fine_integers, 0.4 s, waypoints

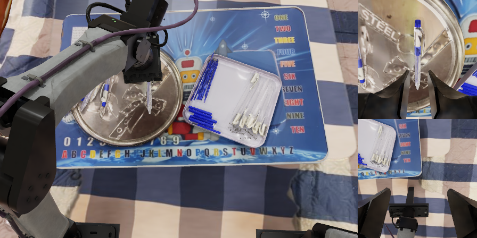R 276 -300 321, 48 -2 -87, -1 -100 1, 87. L 364 104 52, 34 -1 -94, 9 -100 4, 27. Camera 53 8 733, 30 3 -95, 4 -100 -2
27646,-30034,32086,30260,-166,7829,8700,36384,10423,5237,30654,1432,5399,2723

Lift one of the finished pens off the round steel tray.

27644,-30033,32089,30260,-166,7829,8700,36674,10295,4099,30665,1438,5189,2687
